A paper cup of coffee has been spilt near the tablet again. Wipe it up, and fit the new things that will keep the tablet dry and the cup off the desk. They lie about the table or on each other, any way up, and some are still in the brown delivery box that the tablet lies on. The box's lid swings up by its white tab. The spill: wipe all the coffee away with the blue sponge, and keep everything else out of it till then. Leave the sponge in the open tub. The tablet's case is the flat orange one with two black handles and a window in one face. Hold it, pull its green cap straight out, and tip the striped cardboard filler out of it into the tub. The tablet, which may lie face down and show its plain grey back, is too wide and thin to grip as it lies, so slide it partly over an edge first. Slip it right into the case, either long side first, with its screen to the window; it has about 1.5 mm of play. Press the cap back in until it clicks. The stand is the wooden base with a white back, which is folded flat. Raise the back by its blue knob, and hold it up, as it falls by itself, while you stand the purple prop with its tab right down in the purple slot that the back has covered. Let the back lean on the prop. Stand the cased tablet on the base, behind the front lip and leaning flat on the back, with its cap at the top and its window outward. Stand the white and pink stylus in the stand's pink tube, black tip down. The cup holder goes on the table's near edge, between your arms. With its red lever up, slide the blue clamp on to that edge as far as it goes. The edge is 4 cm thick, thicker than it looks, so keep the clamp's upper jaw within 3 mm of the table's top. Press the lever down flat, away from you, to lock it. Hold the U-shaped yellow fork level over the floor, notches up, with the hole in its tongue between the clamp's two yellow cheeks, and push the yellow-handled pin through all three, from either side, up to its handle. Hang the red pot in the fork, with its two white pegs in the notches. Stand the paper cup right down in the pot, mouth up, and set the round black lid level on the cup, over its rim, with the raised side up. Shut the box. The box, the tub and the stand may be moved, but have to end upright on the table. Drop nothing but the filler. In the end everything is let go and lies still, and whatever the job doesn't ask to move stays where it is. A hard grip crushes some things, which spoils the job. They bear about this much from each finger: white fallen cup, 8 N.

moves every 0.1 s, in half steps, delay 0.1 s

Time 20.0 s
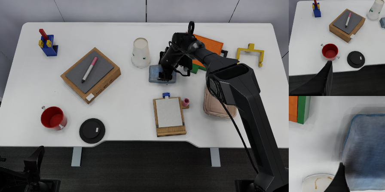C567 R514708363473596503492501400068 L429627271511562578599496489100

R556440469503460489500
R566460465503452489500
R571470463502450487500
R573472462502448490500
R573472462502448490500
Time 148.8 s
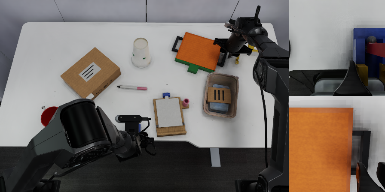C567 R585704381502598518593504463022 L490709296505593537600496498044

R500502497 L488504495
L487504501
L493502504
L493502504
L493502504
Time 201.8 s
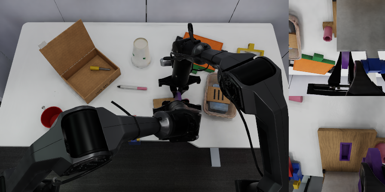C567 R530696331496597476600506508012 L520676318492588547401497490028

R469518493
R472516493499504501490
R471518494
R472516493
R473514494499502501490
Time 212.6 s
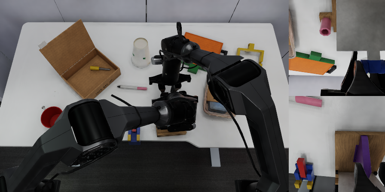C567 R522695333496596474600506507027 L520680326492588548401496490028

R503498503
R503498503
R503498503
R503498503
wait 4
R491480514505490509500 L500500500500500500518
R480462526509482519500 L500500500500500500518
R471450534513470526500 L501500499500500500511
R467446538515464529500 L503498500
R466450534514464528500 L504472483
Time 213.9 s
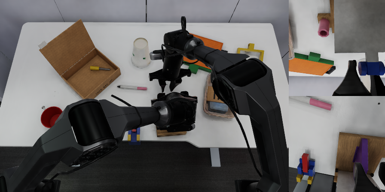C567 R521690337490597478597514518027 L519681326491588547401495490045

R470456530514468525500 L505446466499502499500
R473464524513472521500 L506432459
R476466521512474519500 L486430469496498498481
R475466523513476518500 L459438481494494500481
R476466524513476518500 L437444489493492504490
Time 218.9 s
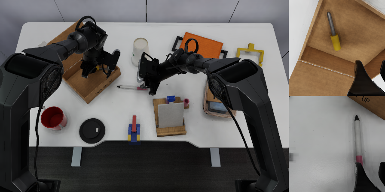C567 R496704352442581504509502600027 L445688359475597503477497403027

R495502497 L505520544512484492500
R495502497 L506514540512486492500
R493502495 L508512539512488492500
R493504495 L508512539510488491500
R493502495 L505510536510490491500
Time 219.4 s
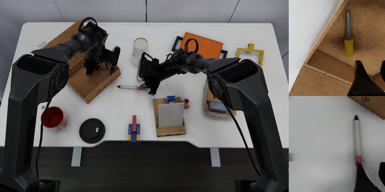C567 R496704352442582504510502600027 L445695365477597504485501401027

R493502495 L505508533510490491500
R493502495 L507506532510490493500
R493502495 L507504532510490493500
R493502495 L506500527510492493500
R493502495 L506492519509498495500
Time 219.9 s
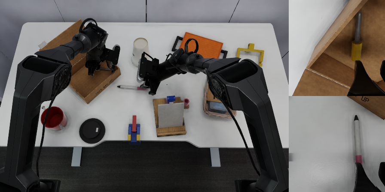C567 R496704352442582504510502600027 L444698367478597505490502401027

R493502495 L508486515506500497500
R496502496 L506486513
L505486514506500497500
L503486516504500496500
L505486514504500496500
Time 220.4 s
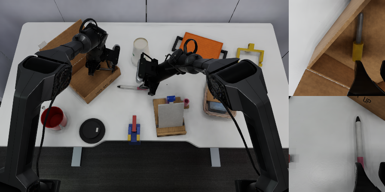C567 R496704351442582503509502600027 L444698367478597505490503401027

L505486514507500496500
L505486514507498496500
L503488516507498496500
L505486517507498496500
L505486517507498496500
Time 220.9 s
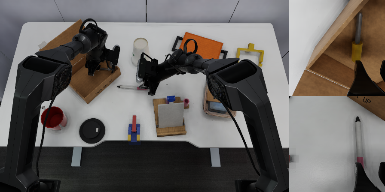C567 R496704351442582504509502600027 L444699367478597505490502401027

L505486517507498496500
L505486517507498496500
L505486517507498496500
L506486516507498496500
L500498518507498496500
L493522522507496496500
L490532525506494497500
L492526521504494496500
L495512515503496497500
L501498516506498497500
L503494516506500497500
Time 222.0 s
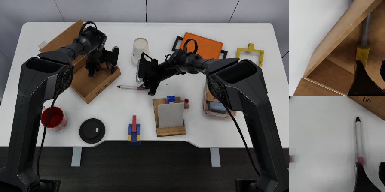C567 R496704351442581504509502600027 L443703369479598505492503400027

L504494513506500497500
L502494511
L504494510
L504496510
L504494510
L502494511
L501494510
L501494510
L504494510
L504496510
L504494510
R487518504 L498504515506498497504
R474532504499502501500 L495514521507498496500
R476528506 L495514521507498496500
R473526506 L493512519506498497500
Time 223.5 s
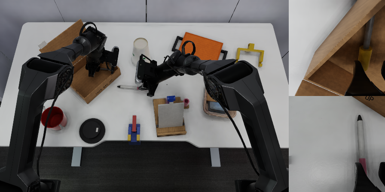C567 R494707351442582503509503600027 L443705369479598506492504400030

R474522507 L496510520506498497500
R477518510 L499506520507498499500
R480518507 L498508518507498499500
R481514509 L498506518506498497500
R483512508 L498504518506498497500
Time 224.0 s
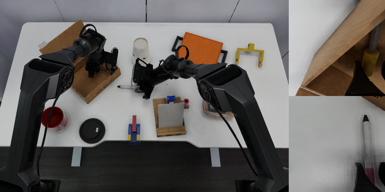C567 R491713351442582503509503600027 L442708370479598506493505400030

R483510508 L498504515506500497500
R484508506 L499502514506500497500
R491500505 L504498510
R498494504500500500500 L507494505501500499500
R500492506 L505496503
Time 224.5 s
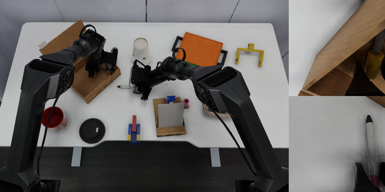C567 R489715351442582503509503600027 L441709371480598507493506400030

R497492505 L504496504
R497492505 L503496506
R497492505 L503494506
R497492505 L503494506
R496492504 L501496507
R497492505 L503496506
R497492505 L503496506
R497492505 L501494507
R496492504 L503494506
R497492505 L503496506
R497492503 L503496506
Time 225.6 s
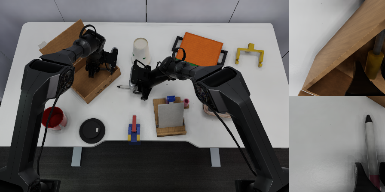C567 R489715351443582503510504599027 L441709371480598507493506400030

R497492503 L503494506
R497492503 L501498501500500500500
R497492503 L499502496499502501500
R497492503 L499502493
R497492503 L501500499
R497492503 L503496506501500499500
R497494503501498501472 L503496506501500499470
R497494503501498501472 L503496506501500499470
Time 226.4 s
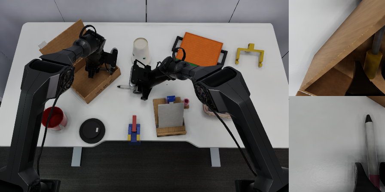C567 R489715351443582503510504599020 L441709370479598506493505400023

R497494503501500501487 L503496506501500499484
R497494503501500501491 L503496506501500499485
R497494503501500501491 L503496506501500499485
R497494503501500501491 L503496506
R497494503 L503496506
R497494503 L501498504
R497494503
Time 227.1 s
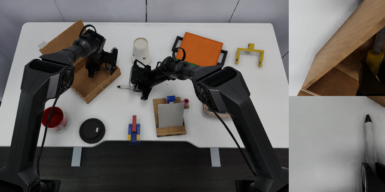C567 R489715351443582503510504599010 L441709371479598507492506400016

R497494503
R497494503
R498494504
R498494504
R497494503
R497494503
R497494503
R498494504
R498494504
R498494504
R499464499499500501491
R502434496
R502438493
R513448494487512501491
R526462490476522500491
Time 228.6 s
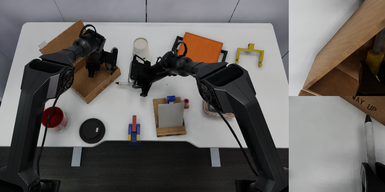C567 R488707352442581503510503599010 L441709371480598507492506400016

R533476486466532504491
R536480489464538505491
R535484488464540505491
R532486488463540506491
R531484486463538506491
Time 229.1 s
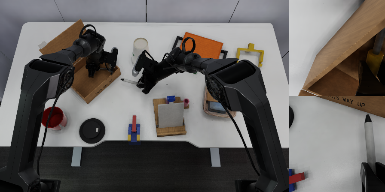C567 R494702349440580499531523592010 L441709371480598507492506400016

R532486488463538506491
R532484488464538505491
R532486488464538505491
R529486487464536505491 L503470495
R529486487467534505490 L508442488497500500490
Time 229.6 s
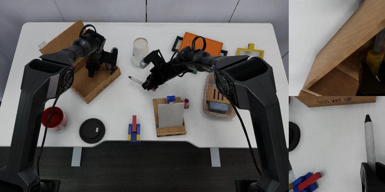C567 R500700346438578497552545573010 L441708371480598507492506400016

R520488490474526504490 L508438488
R519490491477524504490 L515428481500500500490
R519490491477524504490 L524426470501498499490
R520490490476524503490 L529422463504496499490
R522490491476524503490 L539424460507496499490
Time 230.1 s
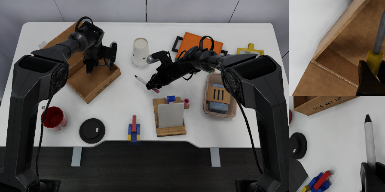C567 R504698343435576495562557554010 L443696369480598507493506400016

R520488490476524503490 L546428456510496496490
R522488488476526503490 L551432455513498496490
R516492491481518503490 L536452471511500498490
R515492492481518503490 L540472464509500498490
R517492492481520503490 L546484453506500497490
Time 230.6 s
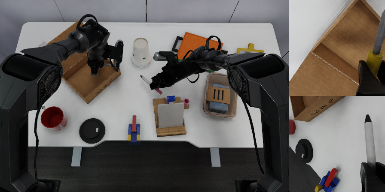C567 R507696341434575495568563536010 L451683360482598512496511401016

R519490491477522504490 L557488438506498497490
R515492492483518505490 L546490453
R515492492481518503490 L541512458501498499490
R516492491481518503490 L536534459499500501490
R518490490479522503490 L538550453496500504490
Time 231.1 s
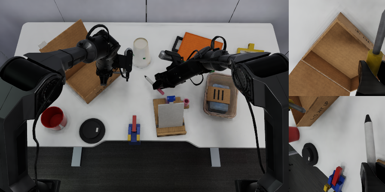C567 R510695340432573494571568520010 L460683350483598513498513401016

R516490491481518503490 L531548456494500505490
R515490492481518503490 L532554461496500504490
R516490491480518505490 L536560465496500504490
R519490491477522504490 L543568464
R516492491481518503490 L536556471497500503490
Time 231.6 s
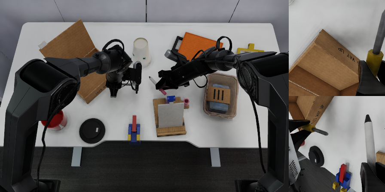C567 R513694339430571494571570503010 L467694342481598508498508400016

R519490491477522504490 L532558479499502501490
R522488488473528506490 L526566484499502501490
R518490490477522504490 L519550491
R520490490474524504490 L512546495
R522488488470528505490 L507542502
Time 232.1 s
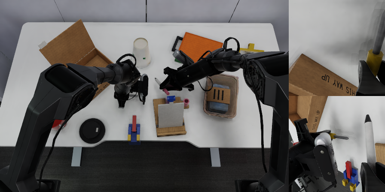C567 R516692337428569495569570482010 L472706338480598505498505400016

R528486486466534507490 L501528501501500501490
R529486485463536506490 L497512497
R528486486463536506490
R528486486463536506490
R528484486463534509490
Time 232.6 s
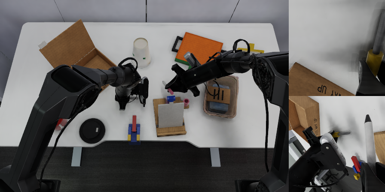C567 R520689335426567497560564452010 L472711337480598505498505400016

R528484486463534509490
R528484486463534509490
R526486484461536508490
R526486484461536508490
R525486486461536511490
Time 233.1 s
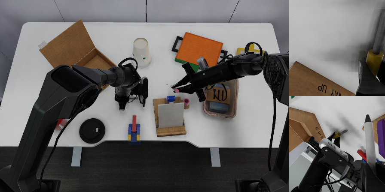C567 R525686333422563499542551425010 L472711337479598506498505400016

R525484486461534511490
R525484486461534511490
R525484486461534511490
R525484486463534512490
R526484484463534512490
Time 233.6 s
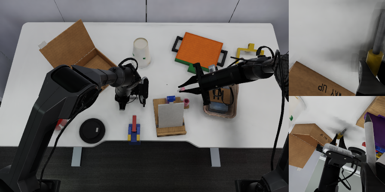C567 R530683331419559503520532407010 L472710337479598506498506400016

R526484484463534512490
R523486487463532512490
R519488488465528512490
R516488488472524511490
R515488489474522510490
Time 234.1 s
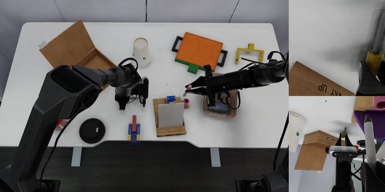C567 R534680330417555508498511401010 L472710337479598506498506400016

R515488489477520510490
R508496491483514508490
R503502492491504502490
R499504493
R499502493
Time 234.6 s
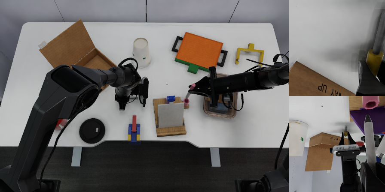C567 R536679330416554510489501401010 L472710337479598506498506400016

R499502493
R499502493
R499502493
R499502493
R499502493
R499502493
R499502493
R500502494
R499502496
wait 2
R501516499497502500490
R504532502
R503544503
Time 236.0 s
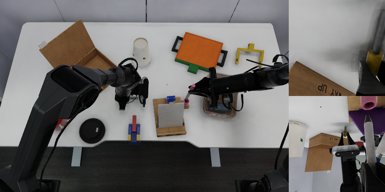C567 R536680329416554509489500401010 L472710337479598506498506400016

R503550506
R504548513
R507556510503502495490
R509560508502502490490
R510562505501502486490
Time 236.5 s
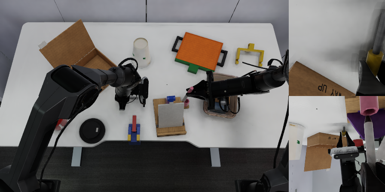C567 R535684328413549508490498401010 L472710337479598506498506400016

R515550511502504487490
R518542517505504488490
R515534519506504492490
R514526522507504493490
R512518519506504495490
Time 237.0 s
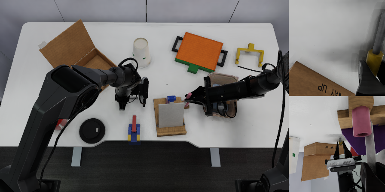C567 R535691326415552506491496401010 L472710337479598506498506400016

R511514515505504493490
R512516516505504493490
R512516516505504493490
R512516516505504493490
R511516515505504493490
R512516516505504493490
R512516516505504493490
R512516516505504493490
R512516516505504493490
R512516516505504493490
R511514515505504493490
R509514513503504495491
R509512513503504495491
R509512513503504495491
R508512512503502495491
R508512512503502495491
R509510513503504495491
R509512513503504495491
R508512512503504495491
R508512512503504495491
R508512512503502495491
R508512512503502495491
R501500501500500497491
R493486490499498501491
R492474488
R492462485
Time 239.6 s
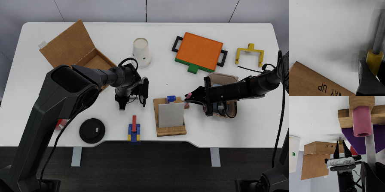C567 R535691326414551506491496400010 L472710337479598506498506400016

R494446487
R491432490
R495438494499498499490
R501450499502498496490
R503466500502498496490
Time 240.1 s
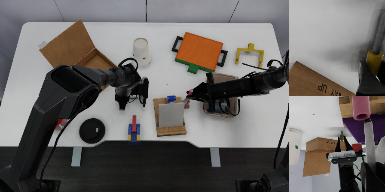C567 R535684327416554508489497401010 L472710337479598506498506400016

R501480501503498495490
R503484503503498495490
R501484504502498496490
R499484501
R495484497498498504490
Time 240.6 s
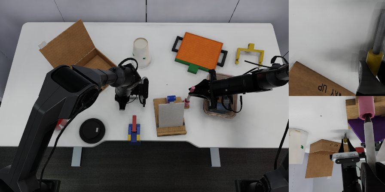C567 R537683329419558510488501401010 L472710337479598506498506400016

R492482494500498506490
R493482493500496506490
R492482491500496506490
R492482491500496506490
R492482491500496506490
R492482491498496507490
R492482491498496507490
R492482491500496506490
R489482491500496506490
R489482491498496507490
R491484490498496507490
R491482490500496506490
R489482491500496506490
R488488492500496508490
R486494494501496513490
R486504494499496511490
R489514494499496511490
R492520497498496507490
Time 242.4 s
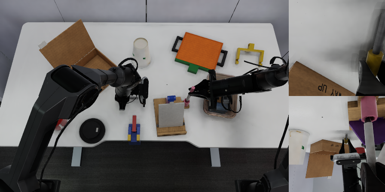C567 R537685329418557510488501401010 L472710337479598506498506400016

R495520497500498506490
R494512500
R494508500
R494506500
R496506498
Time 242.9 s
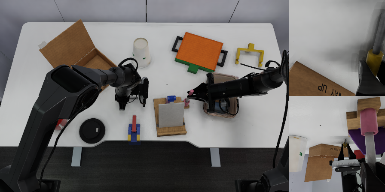C567 R537690329418556510489500401010 L472710337479598506498506400016

R496506498500500503490
R493498495500498503490
R492488491498496504490
R492486491
R492486491
